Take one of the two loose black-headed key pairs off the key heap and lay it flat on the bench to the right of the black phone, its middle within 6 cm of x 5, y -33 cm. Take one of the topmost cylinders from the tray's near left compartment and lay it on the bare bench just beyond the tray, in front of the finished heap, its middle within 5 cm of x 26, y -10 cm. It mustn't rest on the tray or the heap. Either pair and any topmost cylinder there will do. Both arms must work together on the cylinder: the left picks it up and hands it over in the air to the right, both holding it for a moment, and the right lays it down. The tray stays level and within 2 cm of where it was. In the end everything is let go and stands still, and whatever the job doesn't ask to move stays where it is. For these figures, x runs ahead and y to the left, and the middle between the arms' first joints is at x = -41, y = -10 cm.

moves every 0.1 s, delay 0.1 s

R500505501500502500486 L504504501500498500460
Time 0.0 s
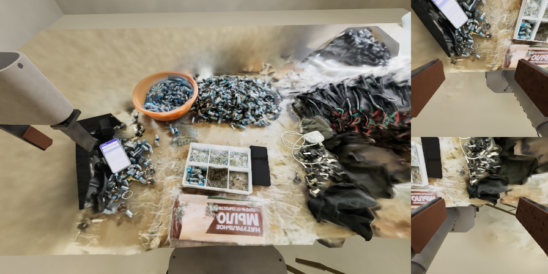C556 R617567290498600499600502497084 L430565291500600499600500496084

R499511500500504500486 L507509502500496501460
R498521502499511500495 L517519505499492502466
R498529504499517499500 L524527508499488502480
R497536505499524499500 L530533509498482502492
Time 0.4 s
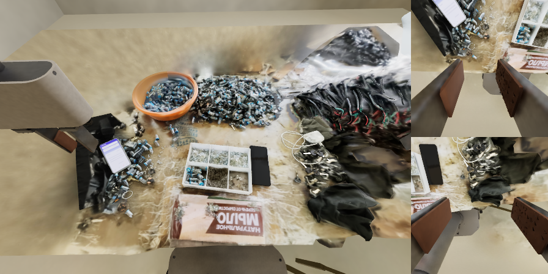C556 R617574293498600500598502480073 L438572293499600499600502509033

R497538506499529500500 L533535509497478503500
R497539505499530500500 L534536509497476504500
R497537504499531499500 L533535509498475503500
R497535504498532499500 L533534509498474503500
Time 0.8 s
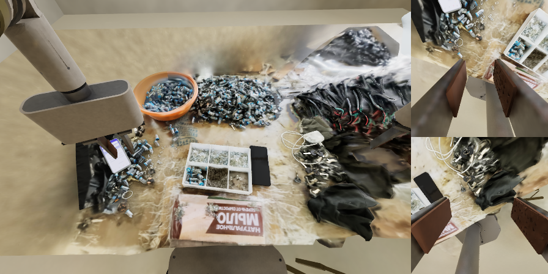C556 R616589297499600501578502438073 L452587297496600494589506545031

R497534504498532500500 L531534509497474504500
R497535504499532500500 L533535508497475504500
R497535504499531500500 L533534509498474503500
R497536504499531499500 L534535509498474503500
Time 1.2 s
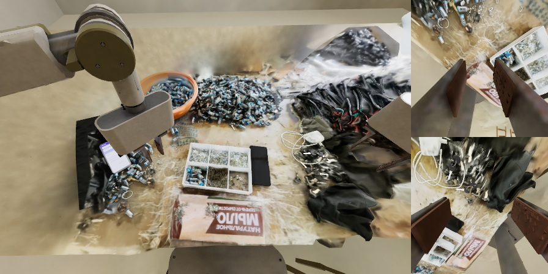C556 R615602300499600501544502410073 L465599301495599489567511573031

R497537504499531499500 L533536509497475503500
R496540503499530500500 L533540509498478503500
R497542503499529500500 L533543509498480503500
R498543502499521500500 L529544507498486502500
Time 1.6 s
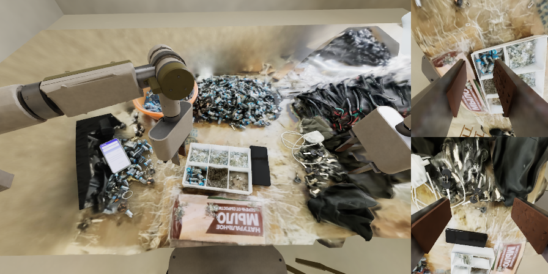C556 R613620304499600502491502400073 L481618306496599484532516593031

R497543501499514500500 L524544506499493501500
R498537499499507500500 L515538503499497501500
R499530497 L507531500
R499521497 L502522500
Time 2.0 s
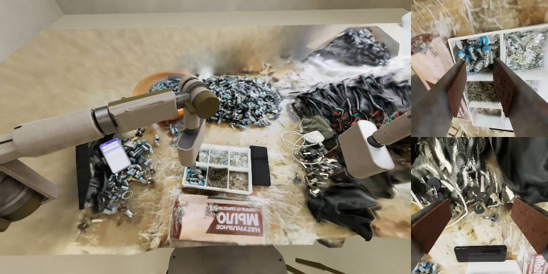C556 R613633306499600502479502402073 L489632308496598483526518595031

R499514496 L500513498
R500507496 L499505499
R500502497 L498502499
R499500497 L498501500
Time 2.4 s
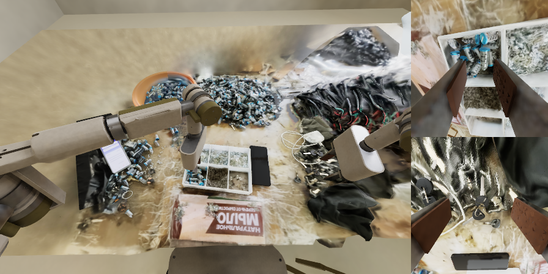C556 R613638305499600502479502402073 L489637308496598483526518595031

R499501497
R500501497 L498500499
R500500497 L498500499
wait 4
R499505499499500498461 L501505500501500500492
R499509500498500497461 L501511500501499500492
R498516499497500496482 L502519499
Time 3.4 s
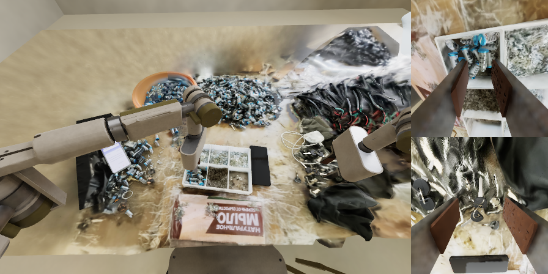C556 R612640305502600500479500402038 L489639308496599484525517595025

R498521499497500495500 L502525499
R498517498 L501520498
R498513499 L501514498
R500510500 L500510499
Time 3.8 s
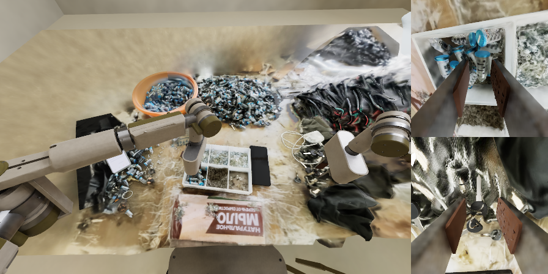C556 R612647304506600497479498402036 L490647308496599484525517595024

R500507499 L500508499
R500504499500500500465 L500505499500499500476
R500502499500500500465 L500502499500499500477
R500501500500500500478 L500501499500500500486
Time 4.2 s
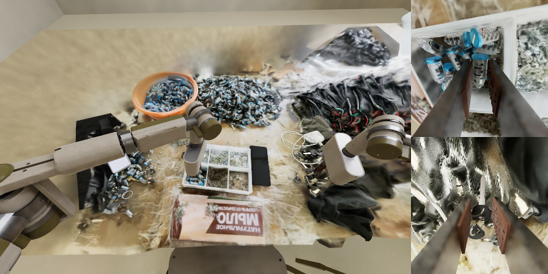C556 R612649304506600497479498402023 L490649308496599484524516596016

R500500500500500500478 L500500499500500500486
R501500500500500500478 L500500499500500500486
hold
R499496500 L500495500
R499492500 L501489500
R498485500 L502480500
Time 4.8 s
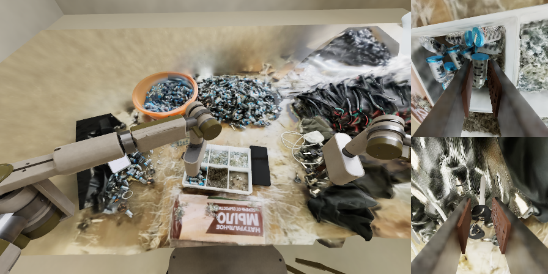C556 R612648304506600497480498402023 L490648308496599484524517596016

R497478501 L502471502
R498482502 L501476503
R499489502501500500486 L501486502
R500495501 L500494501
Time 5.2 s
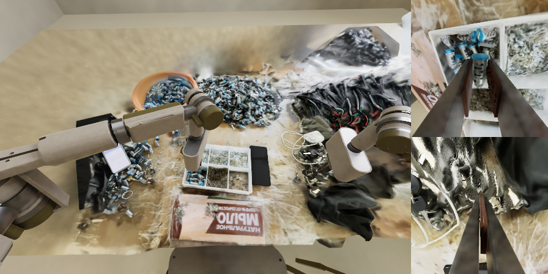C556 R611641305506600497480499402000 L491639308496599484524517596016

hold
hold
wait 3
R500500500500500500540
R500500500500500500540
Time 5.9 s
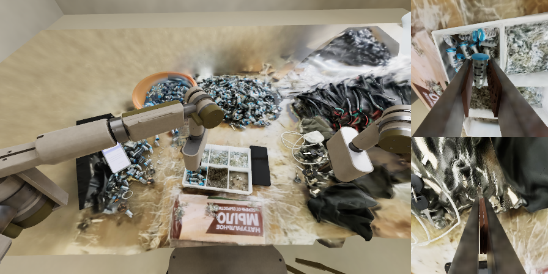C556 R611641305506600498480499402009 L491638309496599484524516596016

R500500500500500500540
R500500500500500500524
R500500500500500500512
hold
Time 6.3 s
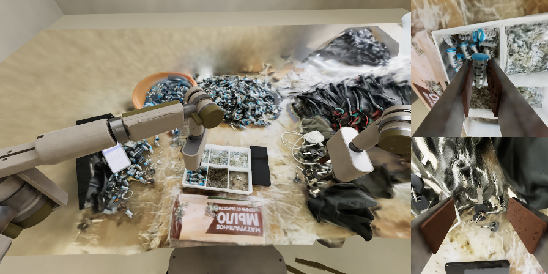C556 R611641305506600498480499402064 L491638309496599484524516596016

hold
hold
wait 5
R499501500499499496470
R499502500499498492470
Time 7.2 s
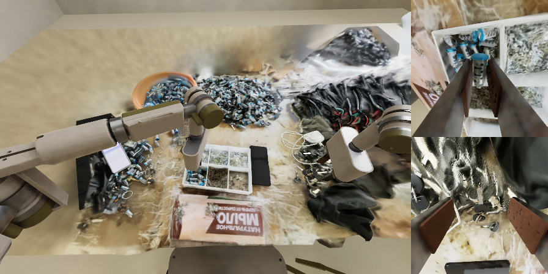C556 R611641305507600497480499402055 L491638309496599484524516596016

R495504500497496484488
R495506500495494476500
R492506500496494477500
R490506500496494479500
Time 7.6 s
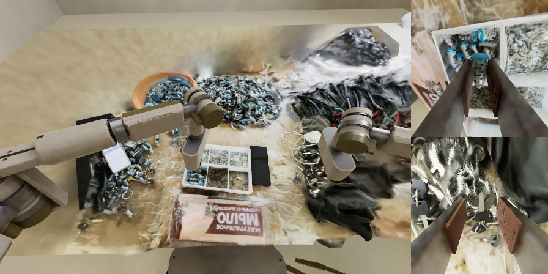C556 R611642305539592493486498401036 L491638309496599484524516596016

R492509500497496489500
R494512499499499497500
R499510499
R501508499
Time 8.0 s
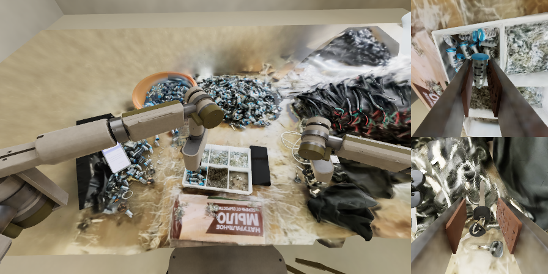C556 R610645305549587492488497401035 L491638309496599484524516596016

R501505499500500500465
R500503499500499500466
R500501500500499500478
R500500500500500500478
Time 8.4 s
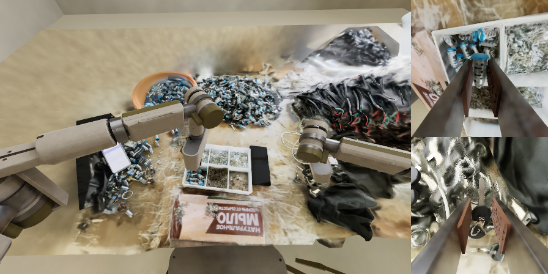C556 R610647305549587492489497401023 L491638309496599484524516596016

R500500500500500500478
hold
R499497499500500503490
R498492499501500505490
R498489500502500516490
R498488501504500527490
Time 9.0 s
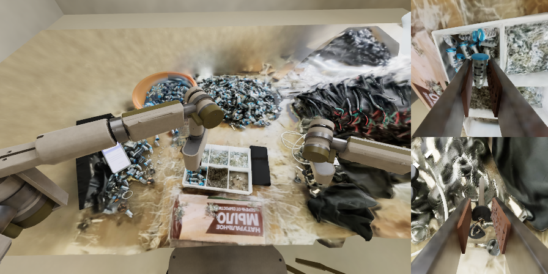C556 R607646304536593494490497401023 L491638309496599484524516596016

R501487500504500527490
R504487500504501524490
R504490500503501516490
R505493500501501508490
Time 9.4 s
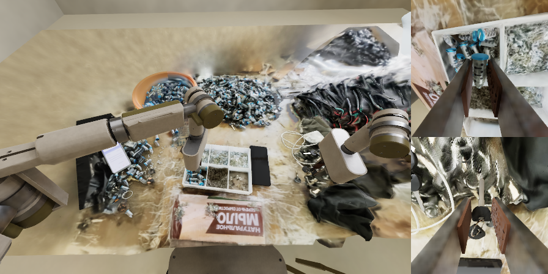C556 R608641304503600500490500400023 L491638309496599484524516596016

R501497500500500504490
hold
hold
hold
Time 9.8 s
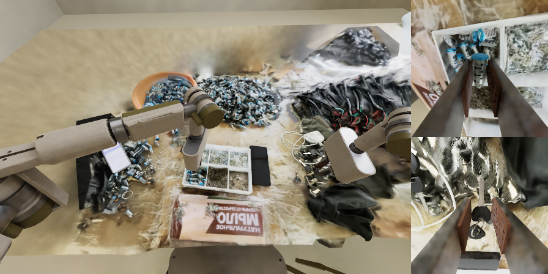C556 R607640304499600500490500400023 L491638309496599484524516596016

hold
R494500499500502500490 L502498503501503499490
R488500498500504500490 L505496506502507497490
R476500495501511500490 L511492513505515493490
R466500492501518499490 L516489519507522491490
R458503489500522500490 L520488525509527489490
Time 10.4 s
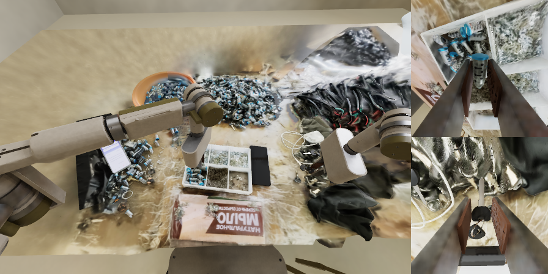C556 R600640303500600501476501403023 L494636312501599489542510590016

R455506490500526500490 L523489528509529487490
R462518491500518500490 L524492529509530487490
R468528492500509500490 L525495530510530487490
R482528494500505500490 L525497530510530487490
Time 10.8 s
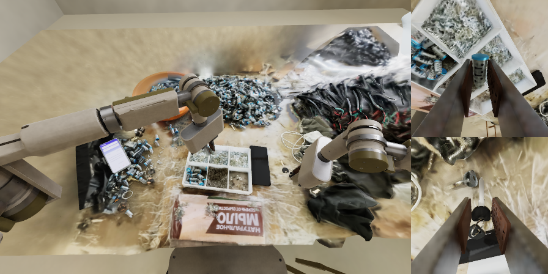C556 R582647300501600502447502415023 L507632326521598499581483556016

R491524496 L525499530510530487490
R498517499 L524500528509528488490
R499510499 L522500526508526489490
R500505500499500500514 L520499522506521491490
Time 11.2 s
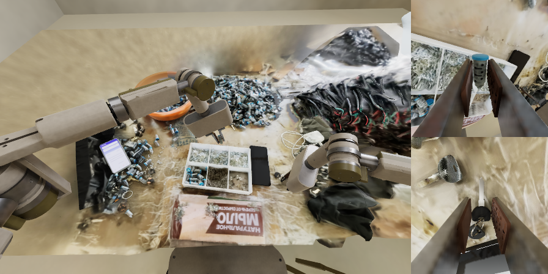C556 R580654299500600502446502416023 L516631336538593499591463517016

R500503499499499500511 L516499517505517492490
R500502500500500500505 L511500511504511495490
L506500507502506497490
L504500503501503498490
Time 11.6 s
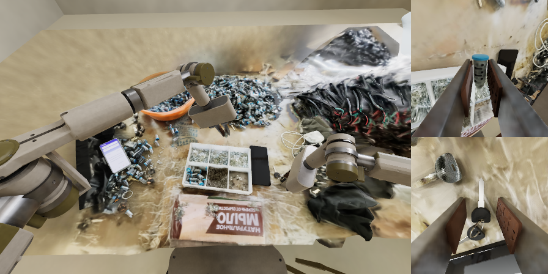C556 R580655299500600501446501416036 L522631343547588496588453493016

hold
hold
hold
R500494500
R500489500
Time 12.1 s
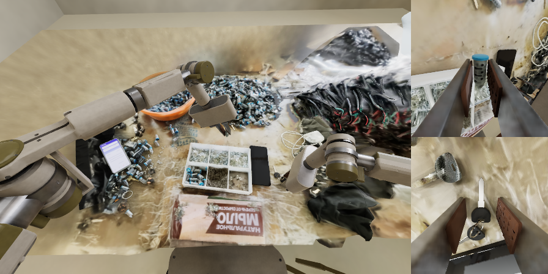C556 R580654299500600501446501416036 L522631343547588496588453493016

R496476503501499502520
R493466506501498503520
R486459516503495508506
R478457523505492513500
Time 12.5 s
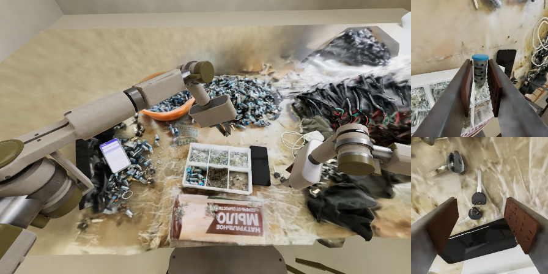C556 R576642302493600503450499413055 L522631343547588496588453493016

R474464528506491516500
R470472531507491517500
R468478532507490518500
R467482533507489518500
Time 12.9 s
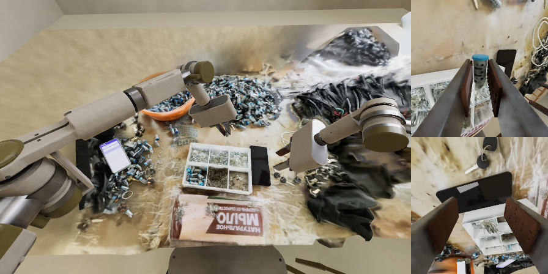C556 R562628314467594510465497406055 L522631343547588496588453493016

R467484533506490518500
R466483533506490518500
R465485532506491517500
R463486533505491516500
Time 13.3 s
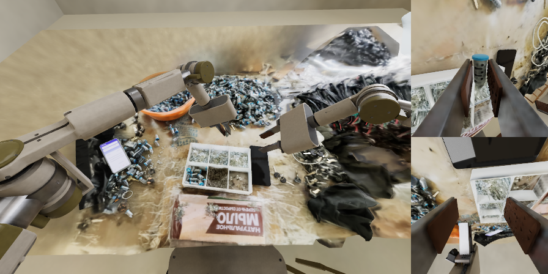C556 R548621329441580512480500402055 L522631343547588496588453493016

R463491529504492513500
R461495527503495511500
R466503519502497505500
R472508512
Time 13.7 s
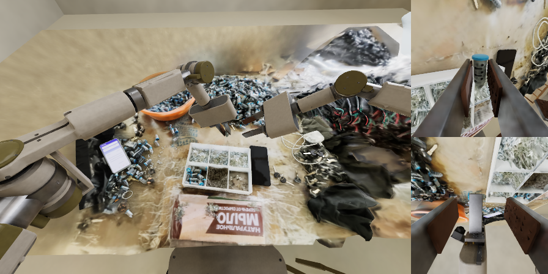C556 R534619342429570511488503401055 L522631343547588496588453493016

R480508506
R489506502
R495504500
R498501499
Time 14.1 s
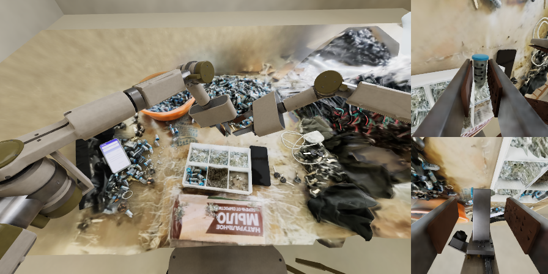C556 R528622343429570510489503401055 L522631343547588496588453493016

hold
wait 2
R495506500499500501500
R490511500498501501500
R484517500498501500500
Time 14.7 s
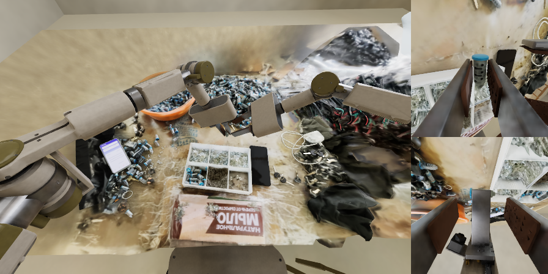C556 R526624343429569510488502401055 L522631343547588496588453493016

R481519500498500500500
R484515499
R490508499
R495504499500500500495
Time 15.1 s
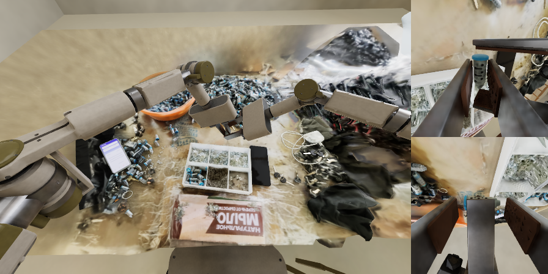C556 R520630344429569509488500401055 L522631343547588496588453493016

R498501499500500500495
R500500500500500500490
R500500500500499500490
R501500500500500500490
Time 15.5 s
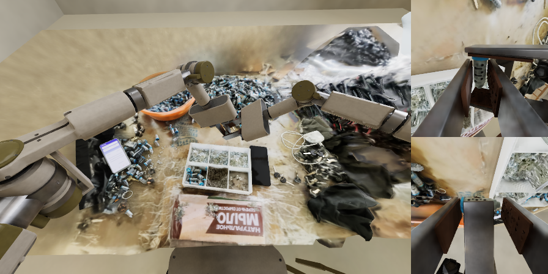C556 R519630344428569508489500401045 L522631343547588496588453493016

R500500501500500500490
R500500500500499500490
R500500500500500500490
R500500500500500500495
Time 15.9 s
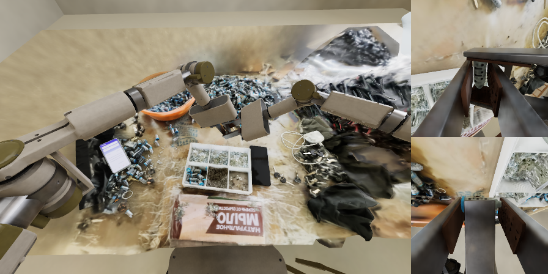C556 R519630344428569508489500401040 L522631343547588496588452493016

R500500500500500500495
R500500500500500500495
R500500500500500500505
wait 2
R501500500500500500490 L500499500500500500514
L500499500500500500514
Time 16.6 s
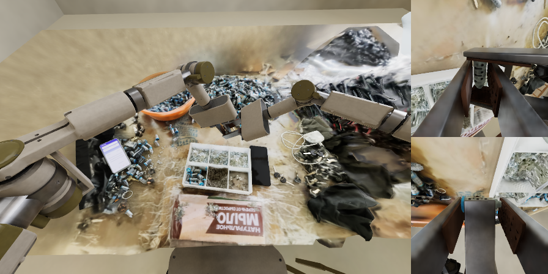C556 R519630344428569508489500401040 L522631343547588496588452493023

L499499500500500500507
hold
L497494500
L495489500
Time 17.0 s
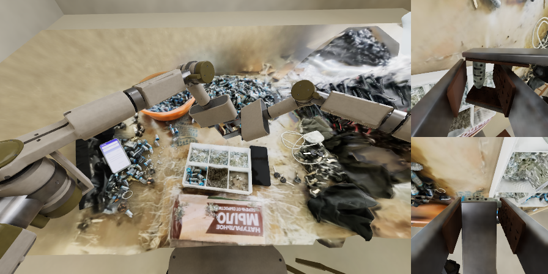C556 R519630343428569508489500401040 L522630343547588496588452493030

R500505505500502498490 L487478502
R500510508500503497490 L482469502
R500518514499508492490 L475466498
R500527520497513487490 L470467493
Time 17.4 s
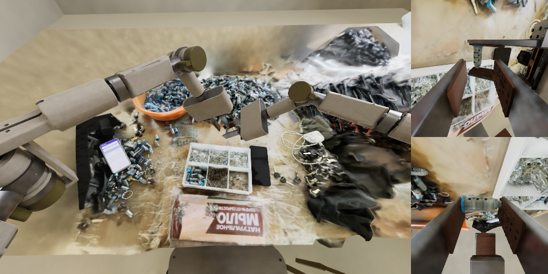C556 R520634347432573511484500401040 L517620343548588496588452492030

R497530516498512488490 L471475492
R497532512499511489490 L476482491
R497528507499506493490 L484489493
R496522502 L490494497
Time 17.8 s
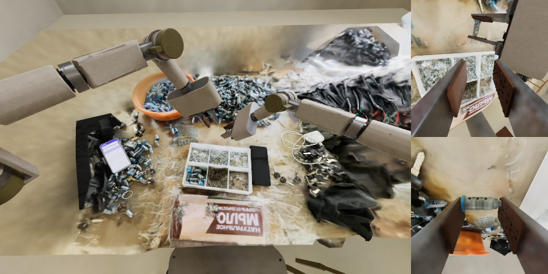C556 R520647354449584520466502406039 L505611340548588497588452493030

R498516500 L496496498
R499510499 L498499500
R500505500500500500514
R499502500500500500514
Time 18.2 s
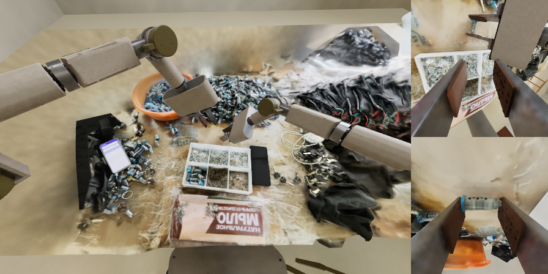C556 R520652354449584519466501406047 L504610339548588496588452492030

R499501499500500500505
hold
hold
hold
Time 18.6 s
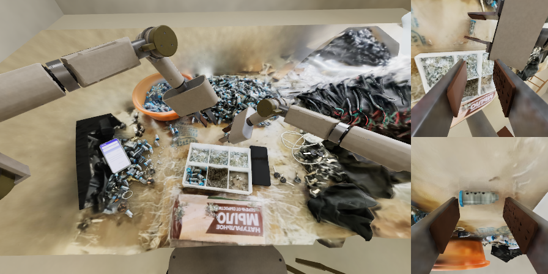C556 R519652354449584519467501406053 L504610339548588496588452492030

R501495500
R502490500
R507478499
R511468497
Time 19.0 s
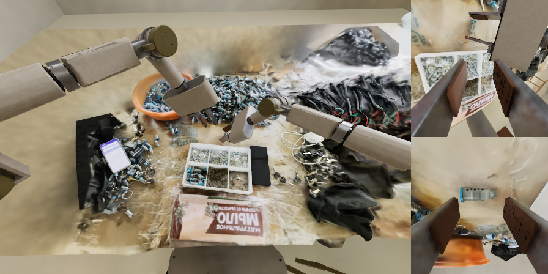C556 R520648353449584519466501406053 L504610339548588496588452492030

R515467498
R515470498
R511481499
R507489500
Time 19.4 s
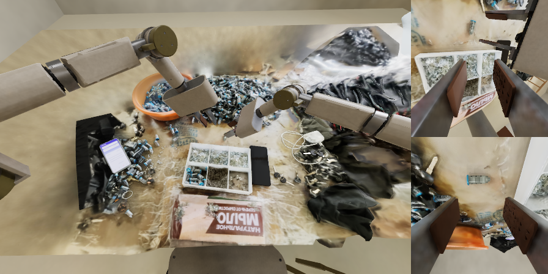C556 R525636352449584520466501406053 L504610339548588496588452492030

R503495500
hold
hold
hold
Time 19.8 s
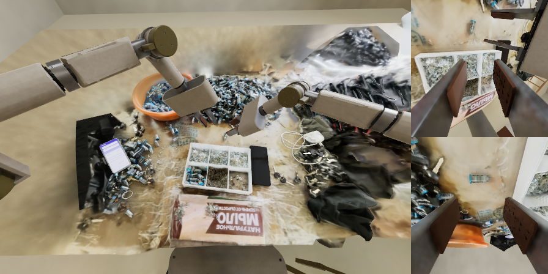C556 R526635351449584519466501406053 L504610339548588496588452492030

hold
hold
hold
hold
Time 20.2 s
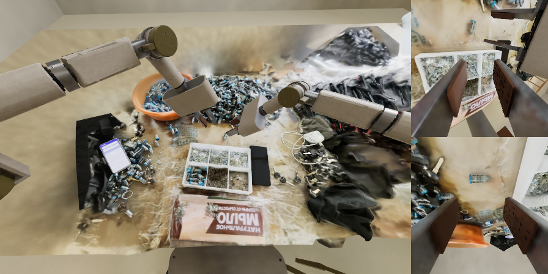C556 R526635351449584519466501406053 L504610339548588496588452492030

hold
hold
hold
hold
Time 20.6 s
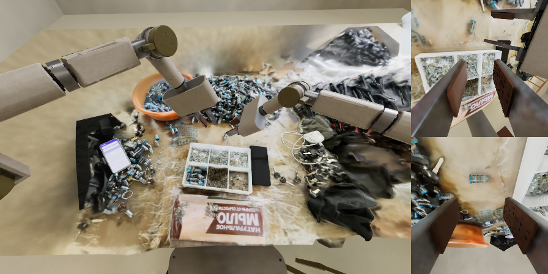C556 R526635351449584519466501406053 L504610339548588496588452492030

hold
hold
hold
hold
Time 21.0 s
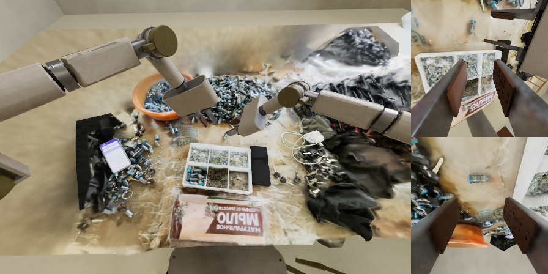C556 R526635351449584519466501406053 L504610339548588496588452492030

done
